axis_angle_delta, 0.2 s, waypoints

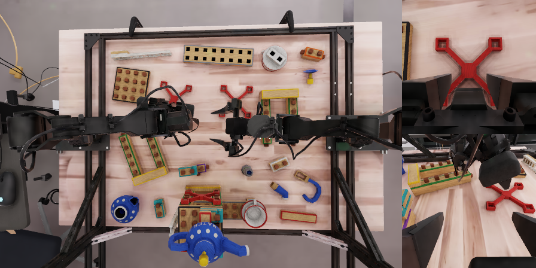R 23 4 110, 5 90 -42, 100 -6 -1, 80. L 115 156 59, 49 -9 -87, -17 -99 0, 48. Camera -2 8 850, 0 5 -100, 0 -100 -5

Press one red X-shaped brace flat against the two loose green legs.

right position: 0.2 0.0 -0.1; rotation: -0.83 0.45 0.32 0.3
left position: 0.2 0.0 -0.2; rotation: 1.00 -0.03 0.06 0.4; gripper: 4.8
